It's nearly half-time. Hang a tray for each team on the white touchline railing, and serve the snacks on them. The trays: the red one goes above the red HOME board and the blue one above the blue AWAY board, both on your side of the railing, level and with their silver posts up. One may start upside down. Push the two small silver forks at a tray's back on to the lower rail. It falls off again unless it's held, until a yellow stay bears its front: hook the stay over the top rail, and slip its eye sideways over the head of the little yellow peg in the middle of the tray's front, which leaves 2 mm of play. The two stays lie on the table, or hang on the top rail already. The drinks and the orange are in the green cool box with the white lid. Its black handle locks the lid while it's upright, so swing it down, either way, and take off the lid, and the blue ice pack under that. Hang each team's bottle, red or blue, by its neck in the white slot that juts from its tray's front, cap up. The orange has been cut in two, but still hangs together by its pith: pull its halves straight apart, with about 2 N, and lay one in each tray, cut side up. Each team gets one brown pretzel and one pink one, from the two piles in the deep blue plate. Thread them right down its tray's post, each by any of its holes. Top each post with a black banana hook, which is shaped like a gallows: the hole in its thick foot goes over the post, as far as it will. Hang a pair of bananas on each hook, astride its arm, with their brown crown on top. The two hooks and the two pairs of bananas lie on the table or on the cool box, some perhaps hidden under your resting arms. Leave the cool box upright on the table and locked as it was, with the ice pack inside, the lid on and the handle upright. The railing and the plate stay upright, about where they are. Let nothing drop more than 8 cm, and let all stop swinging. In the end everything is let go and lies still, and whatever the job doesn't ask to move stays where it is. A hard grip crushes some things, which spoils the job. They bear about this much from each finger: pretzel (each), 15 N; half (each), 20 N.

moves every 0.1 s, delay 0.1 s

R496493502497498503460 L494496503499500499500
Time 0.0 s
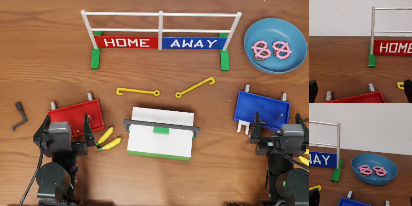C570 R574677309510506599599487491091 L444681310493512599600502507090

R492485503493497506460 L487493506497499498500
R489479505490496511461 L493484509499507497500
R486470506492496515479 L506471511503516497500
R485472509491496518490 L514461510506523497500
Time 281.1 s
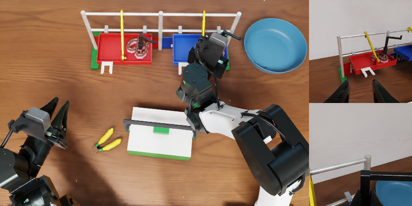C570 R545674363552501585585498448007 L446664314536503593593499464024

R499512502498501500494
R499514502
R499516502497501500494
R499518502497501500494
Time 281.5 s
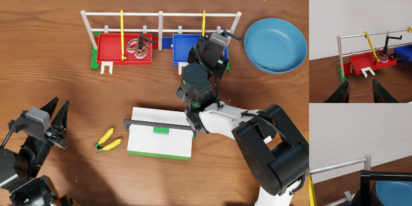C570 R545674363552501585585497448007 L446664314536503593593499464024

R499519502497501500494
R498517502
R499515502
R499513502
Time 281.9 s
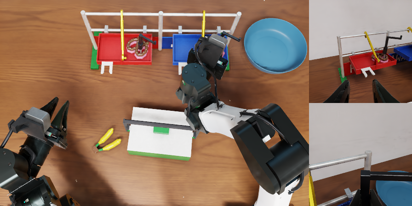C570 R545676363552502585585497448007 L446664314536503593593499464024

R499513502
R499513502
R499513502
R499511502
R499507501
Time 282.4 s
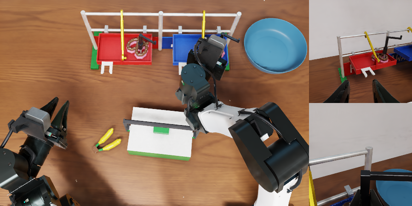C570 R545678363552503585585496448007 L446664314536503593593499464024

R499503501
hold
hold
R499498501
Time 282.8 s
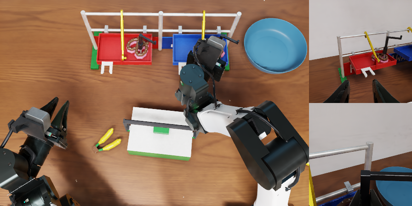C570 R545680363553504585585495447007 L446664314536503593593499464024

R499498501
R499498501
R499498501
R499498501
R499498501
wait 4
R500499500500499500538
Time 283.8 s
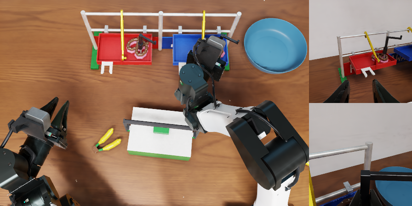C570 R545680363554504584584495447007 L446664314536503593593499464024

R500499500500499500538
R500499500500499500524
hold
hold
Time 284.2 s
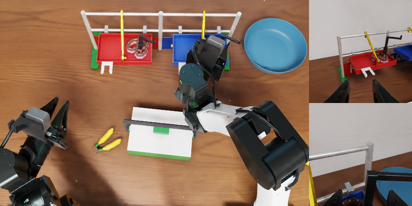C570 R545679363553504585585496447044 L446664314536503593593499464024

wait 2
R492500490500499500500
R483500481499497500500
R489495474499499499500
R496488468499501499500
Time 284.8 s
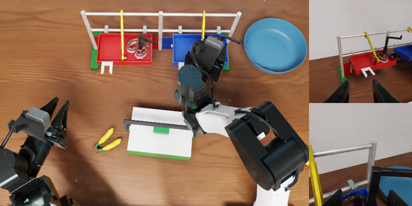C570 R542680362551504586586495449044 L446664314536503593593499464024

R512484470495504495500
R520485472491504491500
R523490474489503488500
R523493476487502486500
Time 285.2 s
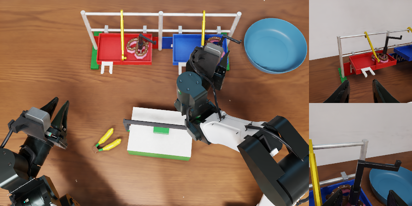C570 R544677354551508585585485450044 L446664314536503593593499464024

R523498478485501485500
R526499479485501485500
R525501482485500486500
R523503484484499485500
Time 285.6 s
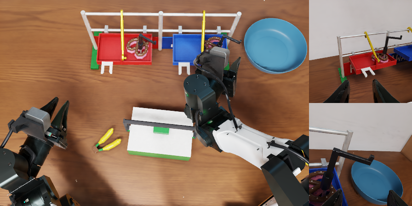C570 R551677348554515583581464454044 L446664314536503593593499464024

R522506486483498486500
R521508487483498486500
R521509489483498487500
R520510490483497487500
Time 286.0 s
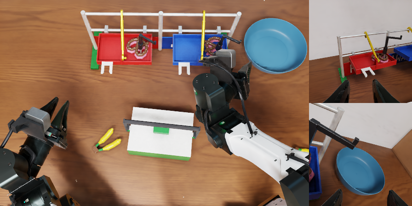C570 R559680344556524579574442465044 L446664314536503593593499464024

R520511491482497487500
R520512491482496487500
R519512491481496488500
R519512490481496488500
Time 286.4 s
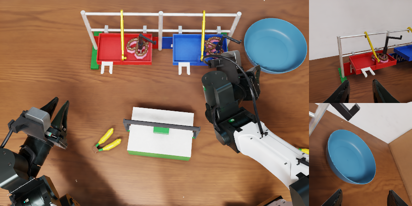C570 R565684342558531575567429478044 L446664314536503593593499464024

R519510490481496489500
R518508491482495490500
R518507492482495491500
R517506493482495492500
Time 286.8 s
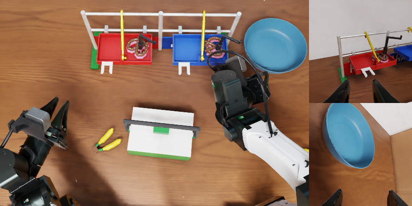C570 R573689338560542568559419498044 L446664314536503593593499464024

R516505493482495493500
R515502494483494494500
R514500494483494495500
R514501493483493495500
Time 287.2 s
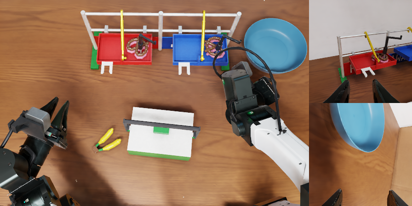C570 R580695332562555556552418523044 L446664314536503593593499464024

R514501493483493496500
R514501492483493497500
R514501491483493498500
R513501490483492498500
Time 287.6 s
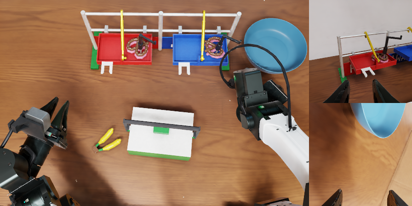C570 R586698328561564547549423541044 L446664314536503593593499464024

R512501488482492499500
R511501487482492500500
R511500487483492501500
R511500486482492502500
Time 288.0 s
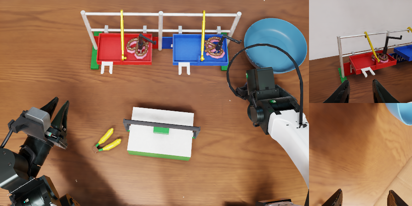C570 R591701321559573533547435560044 L446664314536503593593499464024

R510501483481491504500
R508501482481490505500
R506502480481489506500
R504502478481489507500
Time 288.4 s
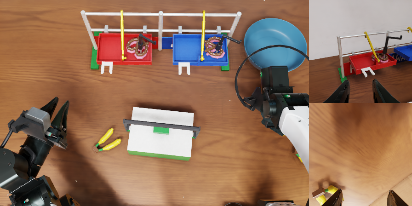C570 R596703312553583515546456577044 L446664314536503593593499464024

R503500477481489509500
R502500477481489510500
R500498487488491507500
R498500489491491507500
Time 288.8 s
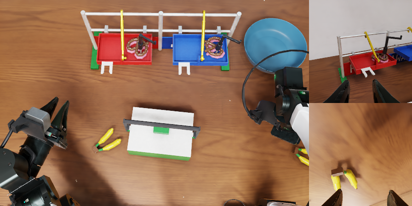C570 R597703303546589501544476586044 L446664314536503593593499464024

R499500488490492508500
R500500486490493508500
R499499492493494506500
R499502495495494504500
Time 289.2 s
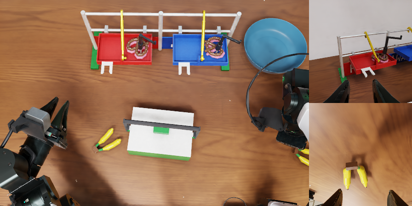C570 R597704298538592493542489590044 L446664314536503593593499464024

R500504496496495503500
R501505494496496503500
R502507493495496503500
R501508491495496503500
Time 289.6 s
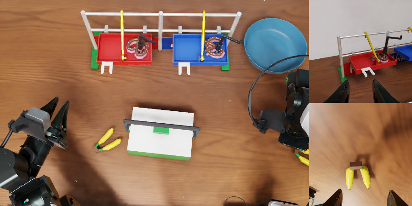C570 R598704297536593491541493591044 L446664314536503593593499464024

R501510490494496504500
R500509491495496503500
R498509492495497502500
R497508492495497502500
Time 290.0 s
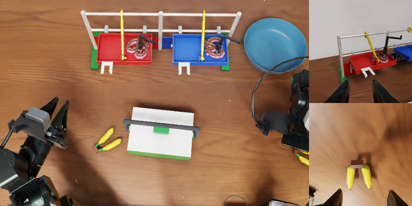C570 R599704296534594490540495592044 L446664314536503593593499464024

R498508492496497501500
R498507493496497501500
R498507492496497501500
R499505495497498501500
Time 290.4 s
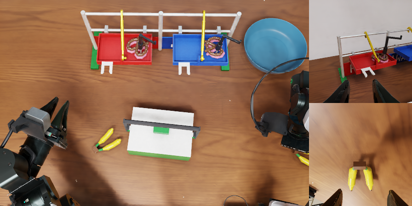C570 R599705295533594489539497592044 L446664314536503593593499464024

R499504497
R499502499
hold
hold
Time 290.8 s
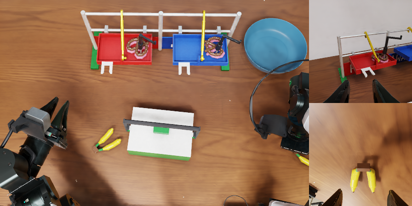C570 R598706294533594487537499593044 L446664314536503593593499464024

hold
R503511498
R506519497500499500500
R506520495
R506517495
R506514497
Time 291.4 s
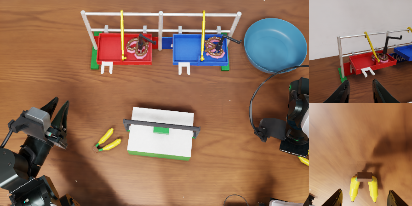C570 R600712293533594488537499593044 L446664314536503593593499464024

R505511497
R504509498
R504508499
R504508499
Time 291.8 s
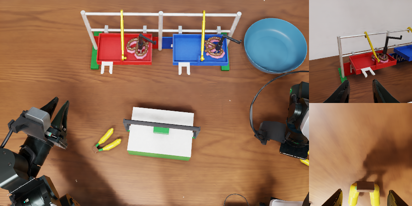C570 R601716292533594488537500593044 L446664314536503593593499464024

R503507498
R503507498
R503507499
R503504499
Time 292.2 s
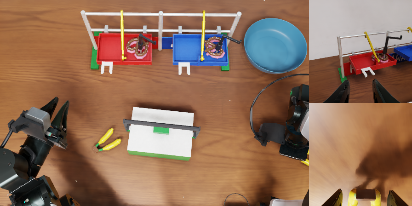C570 R602719292533594488536500593044 L446664314536503593593499464024

R502502499
hold
hold
hold
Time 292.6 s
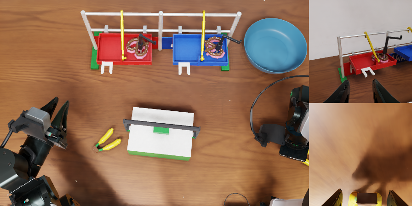C570 R602719292532594487536500593044 L446664314536503593593499464024

R501499501500500499492
R501499501500500499492
R501499501500500499484
R500499501501500500484
R500499501501500500484
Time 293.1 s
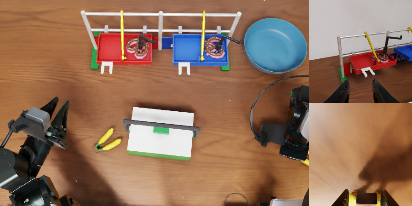C570 R602720292532594487536500593027 L446664314536503593593500464024

R500499501500500500485
R500500500500500500487
R500499501500500500488
R500499500500500500492
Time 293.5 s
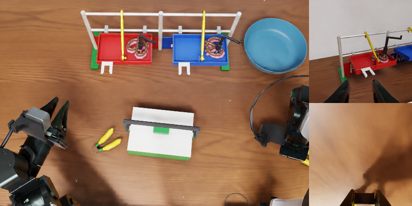C570 R602720292532594487536500593020 L446664314536503593593500464024

R500500501500500500492
R501500501501500500492
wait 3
R501483511504500499490
R502466521508500499490
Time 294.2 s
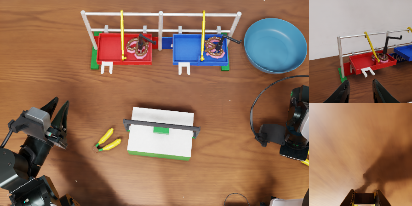C570 R602719292532594487536500593020 L446664314536503593593500464024

R500455532510500501490
R497451539512501504490
R491455544513502509490
R486456549515503513490
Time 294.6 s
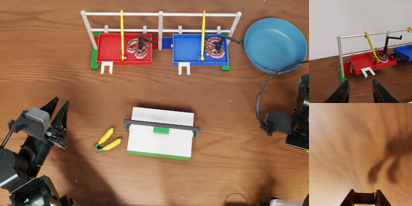C570 R603708299530595492536496593020 L446664314536503593593500464024

R480457552516504516490
R475458551515504519490
R471457549515504521490
R468455548515504522490
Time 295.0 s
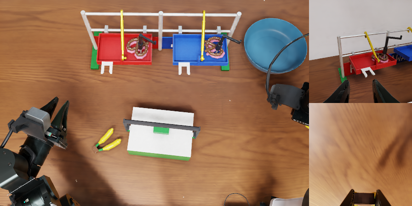C570 R599694314516599506540488591020 L446664314536503593593500464024

R466453545515503523490
R463451543514502523490
R461449539513501524490
R460448537513501525490
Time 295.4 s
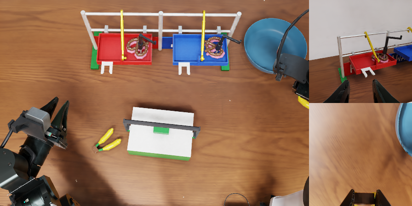C570 R591679327496598520545484588020 L446664314536503593593500464024

R459449533512501525490
R457449529512500526490
R456450525511499526490
R455451523510498527490
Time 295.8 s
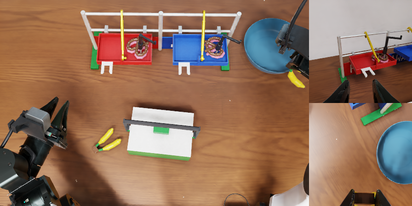C570 R582663337476592532549483586020 L446664314536503593593500464024

R454453521508497529490
R452456518507496530490
R453462519506495531490
R453466519505495531490
